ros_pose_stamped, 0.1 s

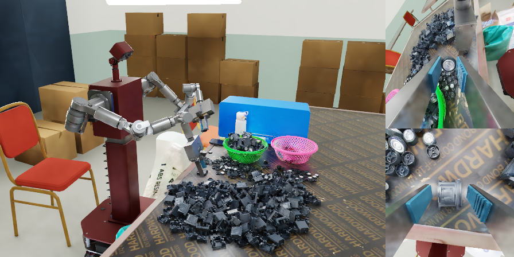R 524 -57 39, 37 3 -93, 7 -100 0, 55. L 482 98 206, 39 -71 -58, -86 -6 -50, 23. Camera 1034 -1616 863, -32 88 -34, 94 34 0
right_pose: {position: {x: 0.5240, y: -0.0573, z: 0.0395}, orientation: {x: -0.981, y: -0.033, z: -0.189, w: 0.008}}
right_gripper: {position: 0.0547}
left_pose: {position: {x: 0.4823, y: 0.0977, z: 0.2058}, orientation: {x: 0.572, y: -0.681, z: 0.448, w: 0.092}}
left_gripper: {position: 0.0230}

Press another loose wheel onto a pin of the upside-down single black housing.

right_pose: {position: {x: 0.5238, y: -0.0565, z: 0.0311}, orientation: {x: -0.982, y: -0.033, z: -0.188, w: 0.008}}
right_gripper: {position: 0.0539}
left_pose: {position: {x: 0.4824, y: 0.0977, z: 0.2059}, orientation: {x: 0.572, y: -0.681, z: 0.448, w: 0.091}}
left_gripper: {position: 0.0000}
